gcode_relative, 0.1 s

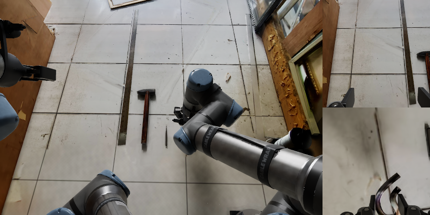R 413 -88 59, 0 0 -100, 16 99 0, 35. L 369 363 430, 47 2 -88, 1 -100 -2, 88. Camera 41 18 892, 46 1 -89, 2 -100 -1

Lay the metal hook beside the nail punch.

T1 G91 G1 X-3.6 Y-0.8 Z-0.7 A0.0 B0.0 C1.1 S0.1
T2 G91 G1 X0.0 Y0.0 Z0.0 A0.0 B0.0 C0.0 S87.2
